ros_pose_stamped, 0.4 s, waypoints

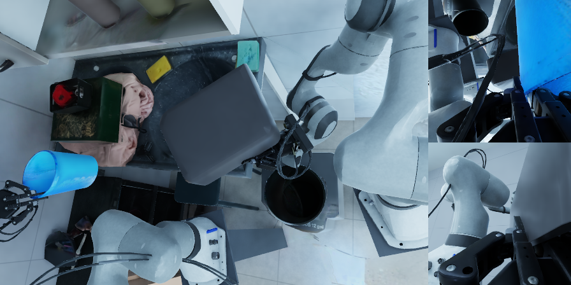R 181 50 116, -24 69 68, 97 22 12, 10. L 200 604 365, 11 -73 -68, 96 -11 27, 10. Camera -75 -195 950, 36 34 -87, -20 -88 -43
right_pose: {position: {x: 0.1815, y: 0.0498, z: 0.1156}, orientation: {x: -0.204, y: -0.347, z: -0.589, w: 0.700}}
right_gripper: {position: 0.0096}
left_pose: {position: {x: 0.2001, y: 0.6042, z: 0.3648}, orientation: {x: 0.717, y: 0.570, z: -0.200, w: 0.348}}
left_gripper: {position: 0.0098}

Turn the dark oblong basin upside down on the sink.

right_pose: {position: {x: 0.1713, y: 0.0575, z: 0.1009}, orientation: {x: -0.236, y: -0.338, z: -0.596, w: 0.689}}
right_gripper: {position: 0.0000}
left_pose: {position: {x: 0.1999, y: 0.6042, z: 0.3649}, orientation: {x: 0.717, y: 0.571, z: -0.200, w: 0.348}}
left_gripper: {position: 0.0000}
